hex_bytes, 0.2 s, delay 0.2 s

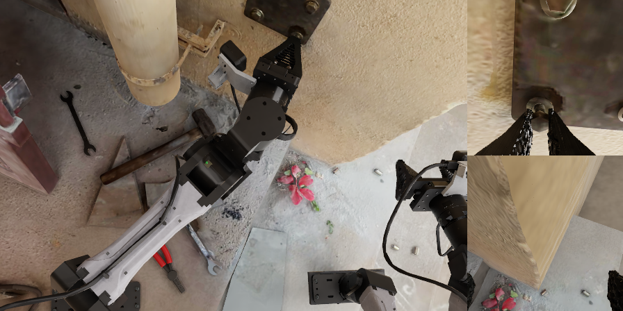R 468 654 130, -2 56 83, 100 2 2, 94. L 163 509 291, 42 0 91, -11 -99 5, 13. Camera 948, 13 97 21, 99 -13 0

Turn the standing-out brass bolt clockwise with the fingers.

8008008008008008000008058048027FC801B93FFF
